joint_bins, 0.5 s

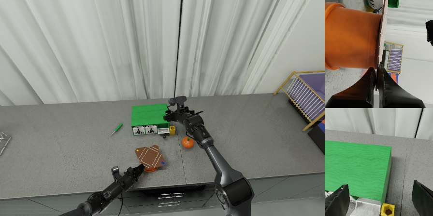R joints 18 98 -97 -1 37 10, 485 -119 222, 79 27 -55, 26 -96 -10, 69. L joints -34 78 -15 18 -51 -106, 258 49 87, 68 -72 -15, 11 -10 99, 1. Camera -50 -27 854, 66 -4 -75, -7 -100 0

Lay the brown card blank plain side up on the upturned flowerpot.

128 128 128 128 128 128 175 128 128 128 129 127 127 0
